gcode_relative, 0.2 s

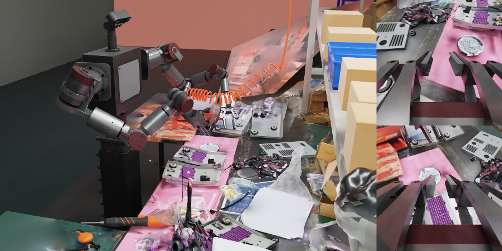R 390 99 138, 22 67 -71, 95 -31 1, 20. L 443 352 87, 31 -69 -65, -91 -42 1, 37. Camera 937 -1679 855, -32 88 -34, 94 34 0

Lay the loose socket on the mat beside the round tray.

T1 G91 G1 X0.0 Y0.0 Z0.0 A0.0 B0.0 C0.0 S21.8
T2 G91 G1 X50.5 Y-20.0 Z-5.8 A3.2 B1.2 C2.2 S37.7
